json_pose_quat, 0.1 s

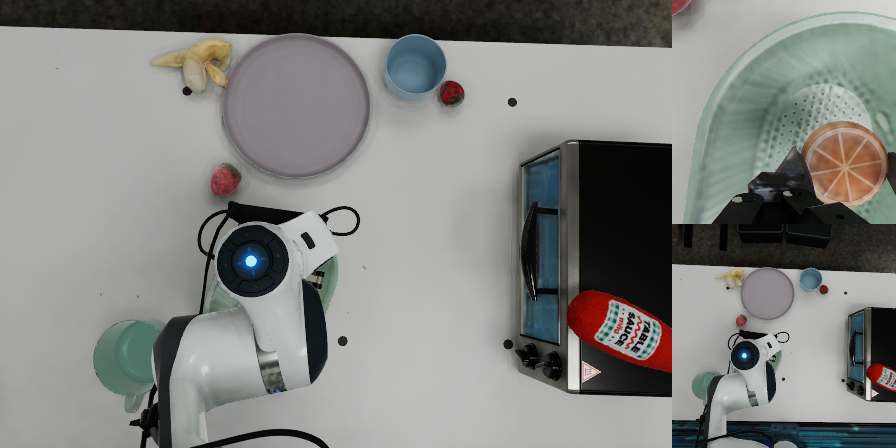R 458 113 89, -1 0 -100, -21 -98 1, 52. Camera 450 51 1013, 9 -3 -100, 2 -100 3
{"arm": {"position": [0.458, 0.113, 0.089], "rotation": [0.003, 0.995, -0.104, -0.005], "gripper": 0.052}}

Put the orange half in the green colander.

{"arm": {"position": [0.460, 0.115, 0.037], "rotation": [0.000, 0.995, -0.104, -0.003], "gripper": 0.013}}
